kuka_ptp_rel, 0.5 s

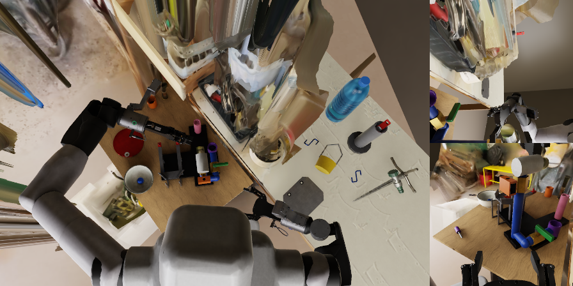R joints -50 25 12 -121 13 -11 61, 203 -96 75, 35 90 -26, 93 -37 -1, 70. L joints -61 51 79 -74 -92 68 -64, 381 91 176, -27 -95 -18, -13 -15 98, 42. Camera 46 10 1223, 30 -1 -95, 3 -100 1

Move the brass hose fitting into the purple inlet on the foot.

R: PTP_REL {A1 0.32, A2 2.36, A3 -1.94, A4 0.29, A5 0.15, A6 -0.52, A7 -2.33}
L: PTP_REL {A1 -7.18, A2 -2.77, A3 14.86, A4 2.80, A5 -3.06, A6 -0.21, A7 -8.56}
L: GRIP(42.5)
